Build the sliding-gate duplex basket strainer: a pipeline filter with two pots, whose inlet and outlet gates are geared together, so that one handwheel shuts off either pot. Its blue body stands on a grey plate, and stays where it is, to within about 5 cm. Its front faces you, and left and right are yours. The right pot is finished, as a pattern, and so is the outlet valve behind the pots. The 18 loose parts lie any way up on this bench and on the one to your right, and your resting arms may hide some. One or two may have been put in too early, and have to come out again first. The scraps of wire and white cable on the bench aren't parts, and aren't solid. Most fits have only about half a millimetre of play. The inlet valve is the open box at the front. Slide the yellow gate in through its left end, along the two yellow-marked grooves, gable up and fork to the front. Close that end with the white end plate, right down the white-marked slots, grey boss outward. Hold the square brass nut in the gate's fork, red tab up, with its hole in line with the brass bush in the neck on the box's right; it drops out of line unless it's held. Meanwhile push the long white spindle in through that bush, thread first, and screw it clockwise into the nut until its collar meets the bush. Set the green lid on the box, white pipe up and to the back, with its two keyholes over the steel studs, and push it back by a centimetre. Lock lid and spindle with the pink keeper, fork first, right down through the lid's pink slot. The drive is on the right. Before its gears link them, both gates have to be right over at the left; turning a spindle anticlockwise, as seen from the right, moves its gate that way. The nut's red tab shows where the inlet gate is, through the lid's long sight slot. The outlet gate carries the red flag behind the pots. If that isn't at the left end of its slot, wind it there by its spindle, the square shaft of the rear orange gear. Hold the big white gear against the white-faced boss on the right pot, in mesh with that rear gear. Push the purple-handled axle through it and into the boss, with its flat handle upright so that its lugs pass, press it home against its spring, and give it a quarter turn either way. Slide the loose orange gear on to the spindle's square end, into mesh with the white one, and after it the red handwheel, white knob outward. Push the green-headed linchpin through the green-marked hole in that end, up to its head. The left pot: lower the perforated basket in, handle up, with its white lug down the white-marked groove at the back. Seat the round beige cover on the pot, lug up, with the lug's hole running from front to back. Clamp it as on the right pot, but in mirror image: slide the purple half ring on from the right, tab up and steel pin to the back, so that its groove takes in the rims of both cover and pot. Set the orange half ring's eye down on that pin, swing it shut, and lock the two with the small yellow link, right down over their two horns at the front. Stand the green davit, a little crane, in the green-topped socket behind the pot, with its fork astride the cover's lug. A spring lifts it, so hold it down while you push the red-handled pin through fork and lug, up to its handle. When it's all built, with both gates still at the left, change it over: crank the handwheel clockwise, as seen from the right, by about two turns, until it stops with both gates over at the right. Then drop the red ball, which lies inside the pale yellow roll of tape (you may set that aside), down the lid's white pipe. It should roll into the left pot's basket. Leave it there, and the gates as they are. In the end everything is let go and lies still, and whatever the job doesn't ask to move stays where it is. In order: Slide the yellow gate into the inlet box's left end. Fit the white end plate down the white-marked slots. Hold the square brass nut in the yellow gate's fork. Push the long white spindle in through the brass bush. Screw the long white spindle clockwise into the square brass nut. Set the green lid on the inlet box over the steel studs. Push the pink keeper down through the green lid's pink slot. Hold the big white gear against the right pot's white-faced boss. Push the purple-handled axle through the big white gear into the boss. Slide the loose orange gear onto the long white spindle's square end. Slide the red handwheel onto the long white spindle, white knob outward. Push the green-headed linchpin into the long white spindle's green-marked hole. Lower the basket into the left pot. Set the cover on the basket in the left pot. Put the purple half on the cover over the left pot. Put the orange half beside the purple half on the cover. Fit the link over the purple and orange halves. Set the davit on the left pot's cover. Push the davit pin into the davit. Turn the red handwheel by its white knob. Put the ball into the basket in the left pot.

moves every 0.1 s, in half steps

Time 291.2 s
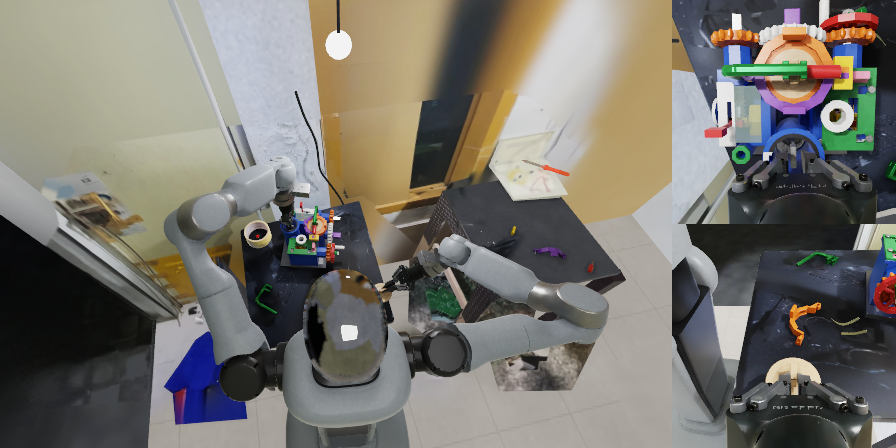C557 R531793370429569486480500598008e638706318 L450778427500600501494501400016e415659357

hold
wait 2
L500484502
L500470502
L500448504
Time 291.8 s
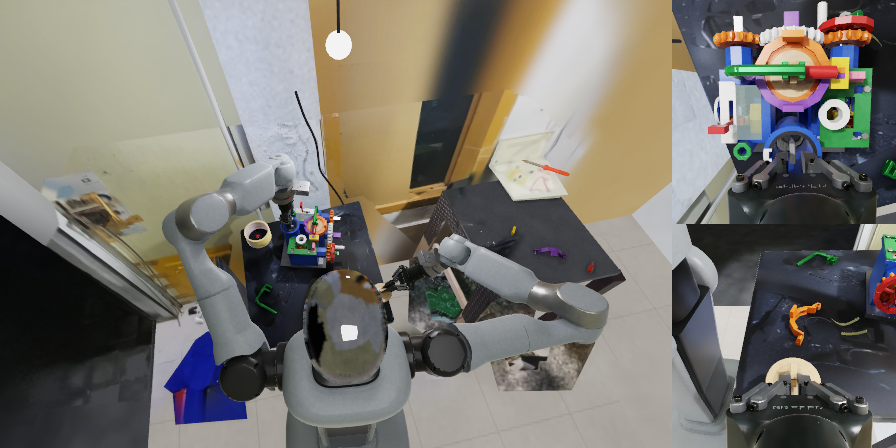C557 R530793370429569486480500598008e638706318 L450774427500600500494500400016e415657356

L502436502
L502458504
L502486504
hold
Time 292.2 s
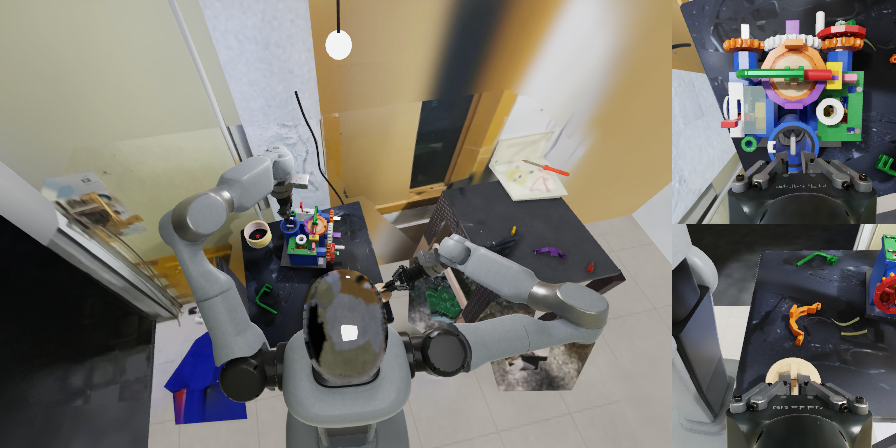C557 R530793370429569486480500598008e638706318 L450767428500600501495501400016e414654353

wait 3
L476500465488496503500e495494493
L422490384469488510500e474478467
L387476326455480513500e457466445
L410476351463484510500e464472452
